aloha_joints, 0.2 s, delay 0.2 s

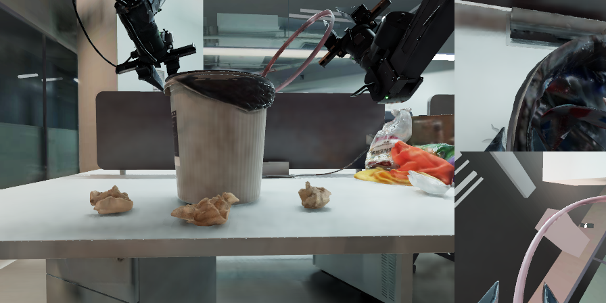R joints -1 127 94 92 -18 131, 557 -246 428, 53 32 79, 51 62 -59, 31. L joints -20 111 107 -32 -7 -23, 538 143 256, 78 -15 -60, 2 -96 27, 17. Camera -33 -7 122, 100 2 -2, 2 -100 0
[-0.348, 1.935, 1.869, -0.555, -0.121, -0.404, 0.19, -0.020, 2.221, 1.646, 1.605, -0.316, 2.293, 0.35]

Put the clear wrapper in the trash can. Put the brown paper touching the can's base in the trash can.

[-0.348, 1.936, 1.868, -0.557, -0.121, -0.409, 0.64, -0.021, 2.227, 1.641, 1.599, -0.323, 2.291, 0.38]
